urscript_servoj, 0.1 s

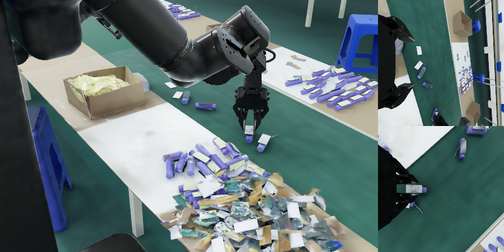R joints -38 -9 49 -68 9 79 44, 495 -108 34, 9 10 -99, 73 -69 0, 23. L joints 12 12 3 -133 -11 77 -29, 424 262 151, 66 -17 -73, -24 -97 0, 105. Camera -246 -875 655, 49 71 -51, 82 -57 0
servoj([-0.6650, -0.1517, 0.8583, -1.1950, 0.1623, 1.3792, 0.7639]) # right
rq_move(201) # right
servoj([0.2055, 0.2039, 0.0519, -2.3245, -0.1892, 1.3486, -0.5102]) # left
rq_move(7) # left

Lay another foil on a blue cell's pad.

servoj([-0.6728, -0.1475, 0.8472, -1.1785, 0.0879, 1.3825, 0.6882]) # right
rq_move(219) # right
rq_move(5) # left
